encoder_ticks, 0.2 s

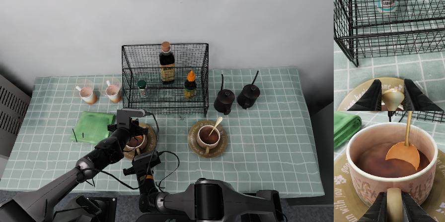R joints 86 130 -72 88 -60 -40, 213 147 53, 86 28 -42, 31 -95 1, 11. L joints -35 77 -36 54 20 -75, 308 154 150, 69 -11 -72, -15 -99 1, 16. Camera 0 -2 873, 43 3 -90, -2 -100 -5
3032,3532,1231,3050,1369,1593,11,1650,2925,1636,2665,2278,1199,16

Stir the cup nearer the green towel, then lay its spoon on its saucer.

3032,3532,1231,3050,1369,1593,0,1720,2921,1644,2595,2222,1313,0
